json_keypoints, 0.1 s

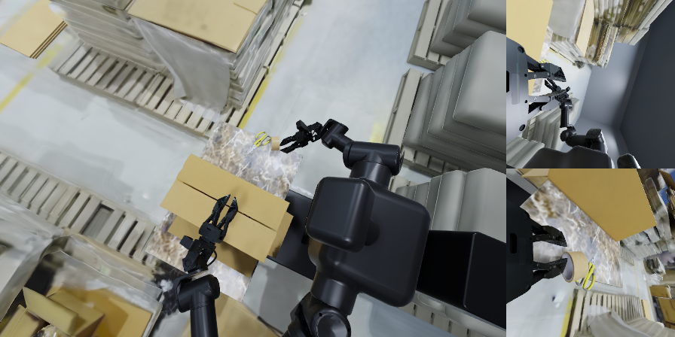R 278 -383 68, 63 47 -62, 40 -88 -25, 33. L 361 44 456, -6 -100 -1, -96 6 28, 22. Camera 248 92 1204, 11 -24 -96, -91 -41 0
{"right": {"points": [202.3, -438.9, 142.4, 267.2, -359.5, 74.6, 288.5, -406.0, 61.2]}, "left": {"points": [367.9, 163.7, 457.1, 340.6, 45.0, 461.4, 380.5, 42.8, 449.9]}}

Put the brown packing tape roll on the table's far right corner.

{"right": {"points": [208.2, -433.6, 136.8, 273.2, -353.7, 69.6, 294.9, -401.0, 55.9]}, "left": {"points": [367.7, 163.6, 457.1, 340.5, 45.0, 461.4, 380.4, 42.7, 449.8]}}
